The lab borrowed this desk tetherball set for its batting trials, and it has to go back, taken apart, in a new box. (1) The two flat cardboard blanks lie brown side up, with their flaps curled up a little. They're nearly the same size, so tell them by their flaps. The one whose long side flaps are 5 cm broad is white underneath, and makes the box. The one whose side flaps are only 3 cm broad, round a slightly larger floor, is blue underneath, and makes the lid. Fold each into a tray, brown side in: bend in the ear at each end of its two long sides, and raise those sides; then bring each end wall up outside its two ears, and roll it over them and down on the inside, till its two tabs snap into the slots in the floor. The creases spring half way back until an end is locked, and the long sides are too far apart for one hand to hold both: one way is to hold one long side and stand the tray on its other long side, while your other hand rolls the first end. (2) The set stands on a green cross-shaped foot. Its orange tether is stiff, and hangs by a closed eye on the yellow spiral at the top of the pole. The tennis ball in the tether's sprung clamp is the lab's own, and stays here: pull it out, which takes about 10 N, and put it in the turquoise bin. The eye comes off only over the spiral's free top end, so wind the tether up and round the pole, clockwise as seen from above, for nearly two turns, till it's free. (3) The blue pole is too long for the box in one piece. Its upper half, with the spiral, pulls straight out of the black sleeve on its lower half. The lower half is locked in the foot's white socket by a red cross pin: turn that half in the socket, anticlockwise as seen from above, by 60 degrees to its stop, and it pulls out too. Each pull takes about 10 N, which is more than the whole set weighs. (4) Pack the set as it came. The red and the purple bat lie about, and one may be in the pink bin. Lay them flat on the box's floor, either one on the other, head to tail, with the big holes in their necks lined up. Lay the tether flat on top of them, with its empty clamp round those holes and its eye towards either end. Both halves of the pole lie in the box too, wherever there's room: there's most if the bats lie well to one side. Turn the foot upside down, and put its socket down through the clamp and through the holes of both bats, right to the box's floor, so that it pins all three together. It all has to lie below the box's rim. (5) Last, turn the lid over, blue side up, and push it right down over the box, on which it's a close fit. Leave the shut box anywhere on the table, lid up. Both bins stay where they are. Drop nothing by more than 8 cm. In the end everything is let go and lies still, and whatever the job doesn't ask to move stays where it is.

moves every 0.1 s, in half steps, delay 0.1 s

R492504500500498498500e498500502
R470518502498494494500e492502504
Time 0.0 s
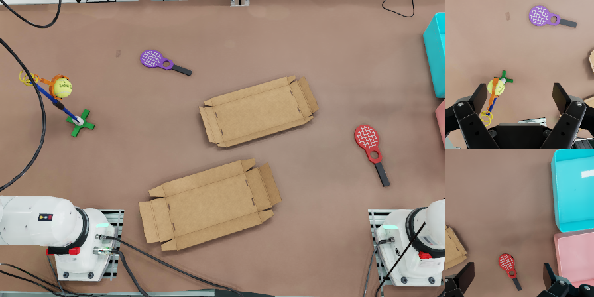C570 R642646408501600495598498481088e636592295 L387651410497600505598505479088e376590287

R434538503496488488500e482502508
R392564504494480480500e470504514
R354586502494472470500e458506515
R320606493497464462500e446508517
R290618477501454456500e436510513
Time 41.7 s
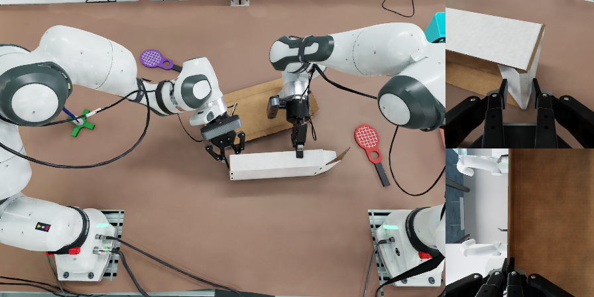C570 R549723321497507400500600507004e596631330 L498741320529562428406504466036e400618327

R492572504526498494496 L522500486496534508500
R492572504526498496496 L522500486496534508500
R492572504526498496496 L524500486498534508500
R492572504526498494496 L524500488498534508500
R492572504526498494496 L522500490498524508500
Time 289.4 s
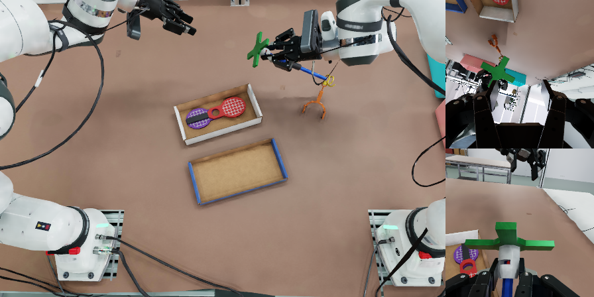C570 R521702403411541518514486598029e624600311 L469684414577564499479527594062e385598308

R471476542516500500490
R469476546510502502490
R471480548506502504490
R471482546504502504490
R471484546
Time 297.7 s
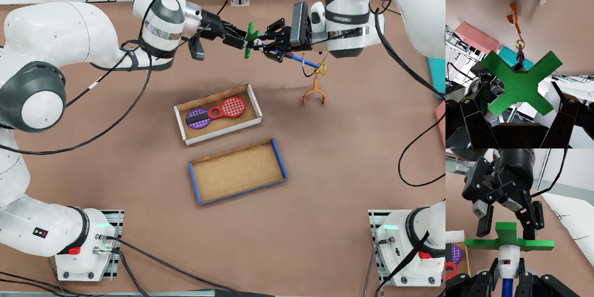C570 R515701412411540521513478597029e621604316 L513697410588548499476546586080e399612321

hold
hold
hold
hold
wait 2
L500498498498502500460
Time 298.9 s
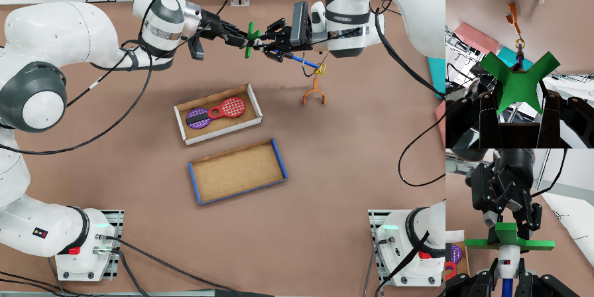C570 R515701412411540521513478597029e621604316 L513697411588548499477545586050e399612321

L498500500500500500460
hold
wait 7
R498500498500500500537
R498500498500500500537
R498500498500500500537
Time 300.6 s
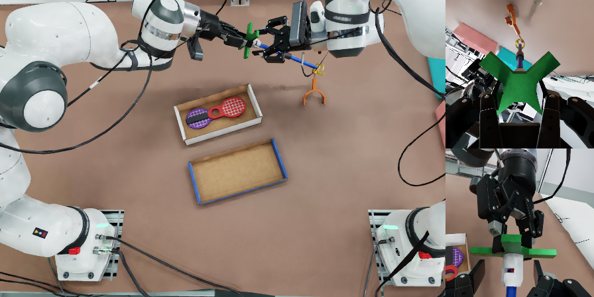C570 R514699411410539520512478597066e621604315 L512698411588548499476545586050e399613322

R506510506 L504490496
R502504506 L502490498
R498502504 L500492500
R496500504 L498494500
R496500504
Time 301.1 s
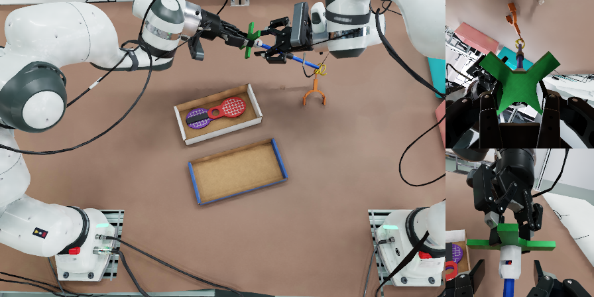C570 R516700411411540521513478597066e621604315 L513697410588548499477545586050e399612322

R504496500
R514494498
R520492496 L498502500538522499490
R524488494 L498502500578542499490
R518486492 L498502500608558500490
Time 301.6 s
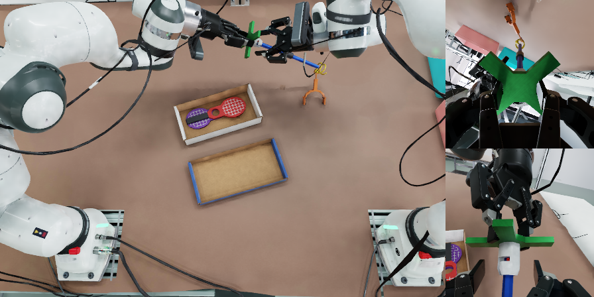C570 R517701412411540522514479597066e621604315 L513697410588548499482535592050e399612321

R514484488 L498504500620566500490
R508484486 L496506500624568500490
R506486486 L496508502626568500490
R506486488 L496510502628568502490
R504488488 L496510502630568502490
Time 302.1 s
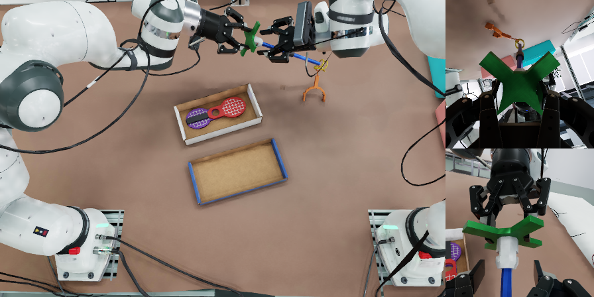C570 R518701412411541523515478597066e622603315 L513696410589546499523458588050e398612322

R504488490 L496512504630568502490
R504492494 L496512504630568502490
R504496496 L496514506630568504490
L498514508630568504490
L498514508630568502490
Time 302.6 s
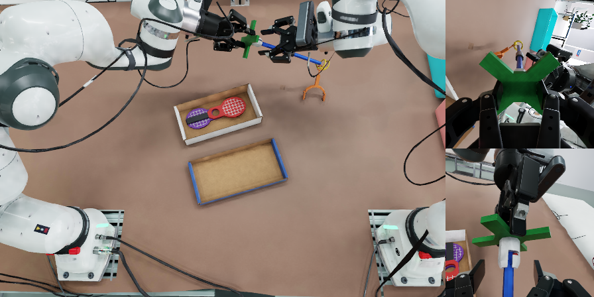C570 R519699411411540522514478597066e622602313 L513695409589546498546412510050e396612322

L500514508630568502490
L500516508630568502490
L500516510632568502490
L500516510630568502490
L500516510630568502490
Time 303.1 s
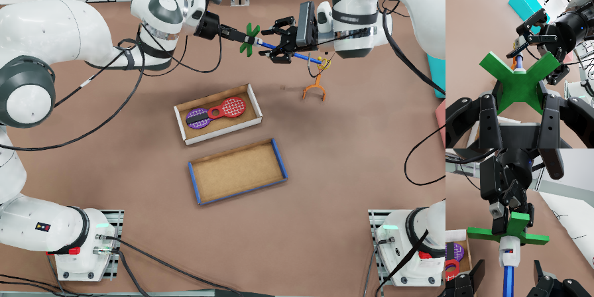C570 R519699410411540522514478597066e622602313 L513695409588547499529444423050e395612323

R492504504 L500514510618562502490
R486506506 L500514510602554501490
R482508508 L500514510590548501490
R480508508 L500514510564534501490
R476510508 L500514510538518503490
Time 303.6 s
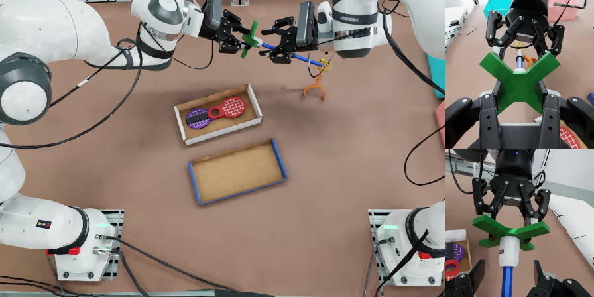C570 R519699410411540522514478597066e622602313 L513695409588547498493510401050e393613324

R470514510 L500514510518508502490
R472514512 L500514510508502502490
R474514514 L500514510
R478512516 L500516512
R480510516 L500514510
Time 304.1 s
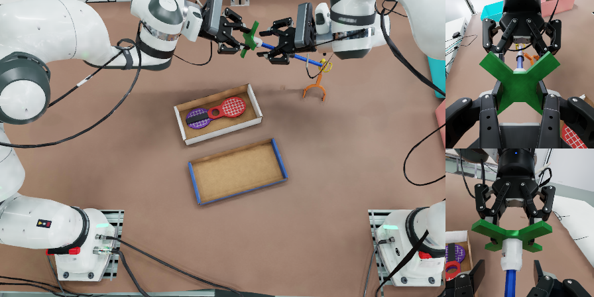C570 R517699410411540521513478597066e622602314 L513696409588547499487521403050e392613325

R482510516 L502510508
R484510514 L502506508
R490510512 L504502506
R494506508 L504502506
R500502504 L504502504
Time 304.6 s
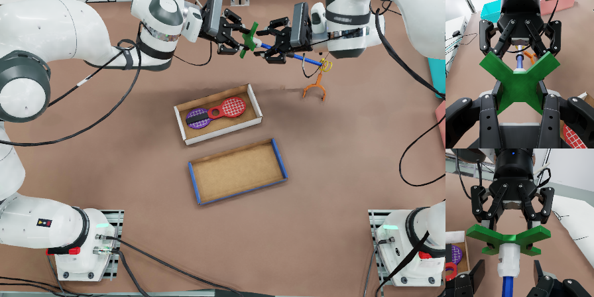C570 R515701411411540521513478597066e621604316 L512697410588547499487521403050e392614326

L502500504
R504496498
R502496496
R502496496
R502496496
R504496496
R504496496
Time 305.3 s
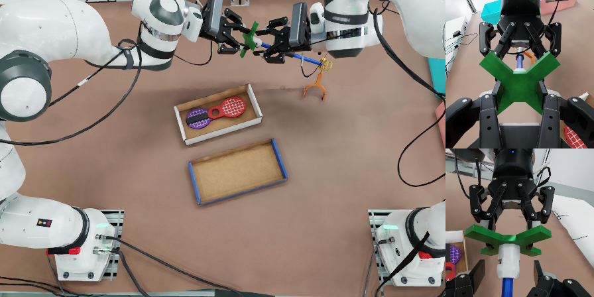C570 R515701412411540522514478597066e621604316 L512697411588547499488522403050e392614326

R504496496
R504496496
R504496496
R504496496500500500460
R504498496500500500460
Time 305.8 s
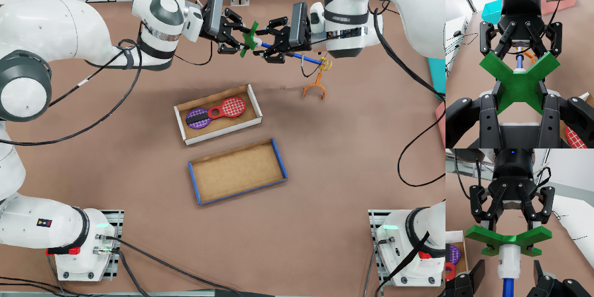C570 R515701412411540522514478597065e621604316 L513697411588547500488522403050e392614326

R504500496500500500460
R504502496500500500460
R504502496500498500467
R504502496500498500471
R502502496500498500471
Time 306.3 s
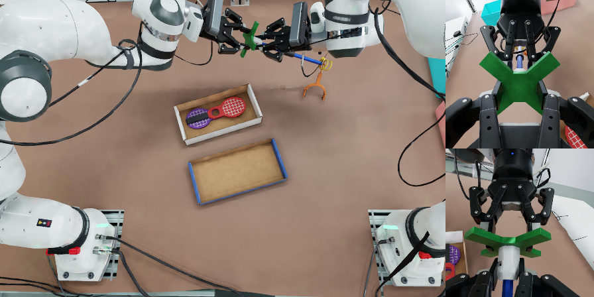C570 R515700412411540522514478596029e621604316 L513697411588547499488522403050e392614326

R502502496500498500471
R502502496
R502502496
R502502496
hold
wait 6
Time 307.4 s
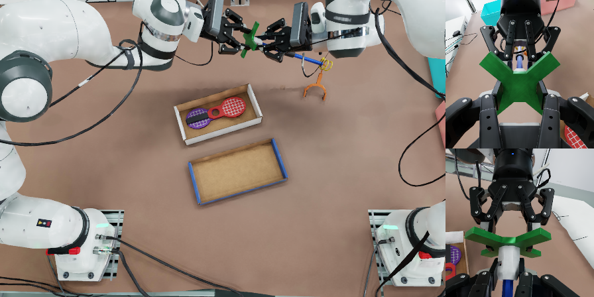C570 R515700412411539522514478597029e621604316 L513697410588547499487521403050e392614326

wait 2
L498500502500500500530
L498500502500500500530
L498500502502500500530
R500498504 L500500498500500500521
R496488508 L502504492500500500507
